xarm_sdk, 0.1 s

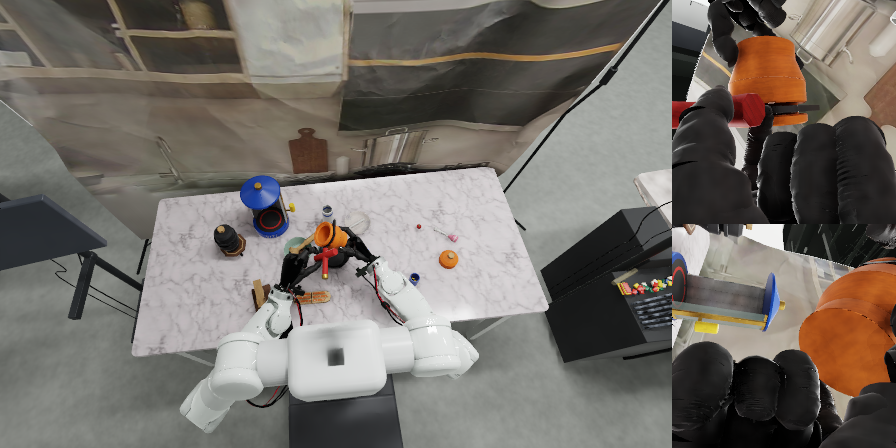R 420 -36 243, -3 83 56, -96 -18 22, 60, tips -17 -115 208, -21 -188 196, -12 -132 120, 20 -127 119, 24 -145 107. L 355 31 274, 15 -99 8, 94 17 30, 21, tips -10 141 207, -4 164 191, -15 134 118, 3 130 109, 11 131 104. Camera -125 -11 1367, 48 -2 -88, -9 -100 -3
right.set_servo_cartesian([419.9, -36.0, 242.8, 21.0, 53.2, 117.7])
right.set_gripper_position(518)
right.move_thumb(-16.6, -115.3, 208.0)
right.move_index(-21.2, -187.6, 196.0)
right.move_middle(-11.7, -132.1, 120.1)
right.move_ring(20.0, -127.0, 119.2)
right.move_little(24.1, -144.7, 107.2)
left.set_servo_cartesian([354.5, 30.9, 274.0, 74.5, 72.1, -6.1])
left.set_gripper_position(183)
left.move_thumb(-10.1, 141.0, 207.4)
left.move_index(-4.4, 164.4, 191.3)
left.move_middle(-14.8, 134.2, 117.7)
left.move_ring(3.3, 130.1, 109.5)
left.move_little(11.0, 131.3, 104.2)

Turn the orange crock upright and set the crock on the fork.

right.set_servo_cartesian([419.9, -36.0, 242.9, 21.1, 53.3, 117.8])
right.set_gripper_position(146)
right.move_thumb(-17.0, -115.0, 208.1)
right.move_index(-21.2, -187.7, 196.0)
left.set_servo_cartesian([355.0, 31.2, 274.0, 74.9, 72.0, -5.7])
left.set_gripper_position(0)
left.move_thumb(-10.9, 141.1, 207.5)
left.move_index(-4.7, 164.8, 191.5)
